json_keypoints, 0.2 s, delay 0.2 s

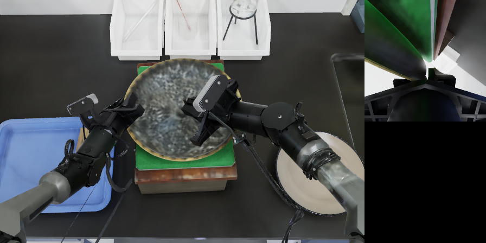R 393 -7 216, 48 73 -50, -85 52 -5, 5. L 437 142 174, 91 -30 -29, 5 78 -62, 9. Camera -1 -1 869, 48 2 -88, 0 -100 -2
{"right": {"points": [336.1, -94.1, 275.6, 403.9, -13.7, 216.5, 382.4, -0.5, 215.2]}, "left": {"points": [327.9, 177.6, 209.2, 437.8, 153.5, 165.1, 436.2, 130.8, 183.1]}}

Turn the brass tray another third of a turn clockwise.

{"right": {"points": [336.0, -94.1, 275.3, 401.6, -12.3, 216.2, 384.6, -1.8, 215.1]}, "left": {"points": [364.5, 197.8, 218.0, 468.0, 149.2, 180.1, 463.9, 134.5, 193.0]}}
